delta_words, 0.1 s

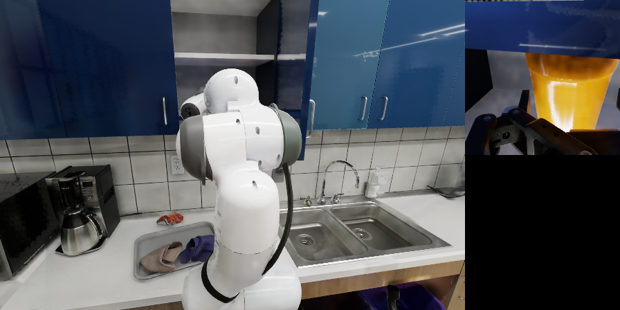R -91 35 1043, 13 -10 99, -99 0 13, 88. Camera 751, 0 28 96, 100 0 0

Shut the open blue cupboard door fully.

R left 3 up 2 near 72 tipnear 1 cw 1 tipright 1
